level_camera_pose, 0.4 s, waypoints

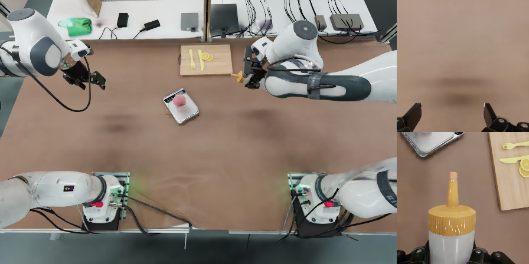R 222 698 503, -20 96 22, 11 -20 97, 45. L -491 675 454, -1 100 0, 100 1 -1, 84. Camera 929, -2 94 33, 100 2 0
R555674376480596522511480597045 L377669363499600500600501499084

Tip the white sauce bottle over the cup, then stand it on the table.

R539675377492597523514478597005 L377669363499600500600501499085
